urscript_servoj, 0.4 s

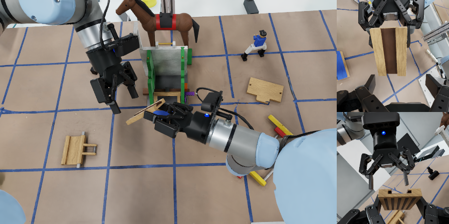R joints 98 -61 134 -248 -34 33, 421 48 255, 42 90 -6, 70 -37 -62, 64. L joints -95 -111 -78 -122 71 108, 434 116 261, -65 -28 -71, -75 36 55, 87. Camera 175 -20 791, 40 4 -91, -2 -100 -5
servoj([1.7182, -1.0606, 2.3461, -4.3211, -0.5861, 0.5701]) # right
rq_move(68) # right
servoj([-1.6576, -1.9370, -1.3574, -2.1296, 1.2322, 1.8817]) # left
rq_move(1) # left

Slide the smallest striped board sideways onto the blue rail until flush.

servoj([1.6366, -1.0973, 2.3311, -3.9112, -0.6387, 0.7442]) # right
rq_move(183) # right
rq_move(0) # left
